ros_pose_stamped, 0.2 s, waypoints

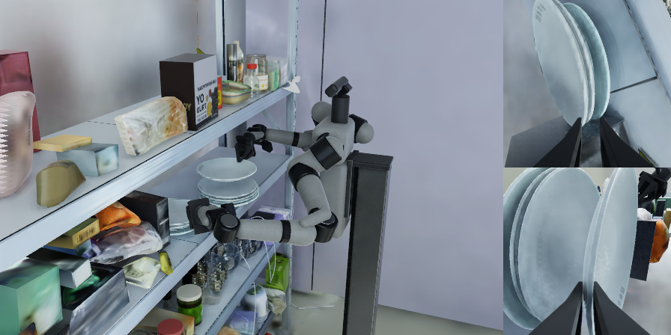R 373 -27 130, -7 89 -45, 3 45 89, 8. L 336 438 86, 67 -50 -55, -42 36 -83, 15. Camera -362 1679 779, 35 -87 -34, -93 -37 0
right_pose: {position: {x: 0.3729, y: -0.0268, z: 0.1296}, orientation: {x: 0.004, y: -0.852, z: -0.522, w: 0.038}}
right_gripper: {position: 0.0084}
left_pose: {position: {x: 0.3359, y: 0.4378, z: 0.0865}, orientation: {x: -0.377, y: 0.796, z: -0.420, w: 0.220}}
left_gripper: {position: 0.0148}

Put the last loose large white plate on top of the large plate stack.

right_pose: {position: {x: 0.3713, y: -0.0256, z: 0.1270}, orientation: {x: 0.003, y: -0.853, z: -0.520, w: 0.038}}
right_gripper: {position: 0.0000}
left_pose: {position: {x: 0.3362, y: 0.4382, z: 0.0869}, orientation: {x: -0.376, y: 0.797, z: -0.421, w: 0.216}}
left_gripper: {position: 0.0145}
